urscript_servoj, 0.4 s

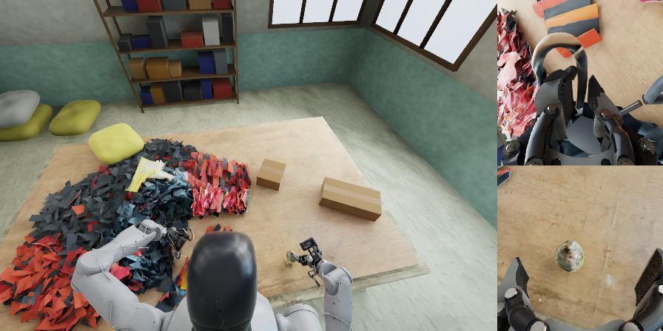R joints -111 -62 126 -124 -38 -36 56, 361 -351 208, 72 39 -57, 48 -88 1, 121. L joints -10 -31 42 -78 96 -9 41, 449 291 132, 21 -64 -73, -64 48 -60, 11. Camera -44 -65 1324, 66 0 -75, 2 -100 1
servoj([-1.9335, -1.0823, 2.1972, -2.1695, -0.6569, -0.6342, 0.9820]) # right
rq_move(0) # right
servoj([-0.1774, -0.5371, 0.7369, -1.3551, 1.6823, -0.1497, 0.7197]) # left
rq_move(233) # left

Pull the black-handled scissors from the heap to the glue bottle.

servoj([-1.9355, -1.0798, 2.1966, -2.1695, -0.6568, -0.6319, 0.9781]) # right
servoj([-0.1835, -0.5373, 0.7323, -1.3529, 1.6793, -0.1502, 0.7220]) # left
rq_move(255) # left
